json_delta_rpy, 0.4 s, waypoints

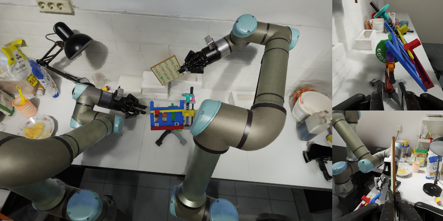R 541 -79 436, -33 86 -39, 93 37 3, 5. L 444 93 241, 9 -86 -50, -100 -10 -1, 27. Camera -96 -38 1053, 56 2 -83, 6 -100 2

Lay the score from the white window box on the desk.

{"right": {"position": {"x": -31.4, "y": 23.2, "z": -30.0}, "rotation": {"roll": -23.5, "pitch": 15.6, "yaw": 7.6}, "grip": 0.00}, "left": {"position": {"x": -0.5, "y": 0.9, "z": 0.0}, "rotation": {"roll": 0.4, "pitch": 0.0, "yaw": 0.0}}}
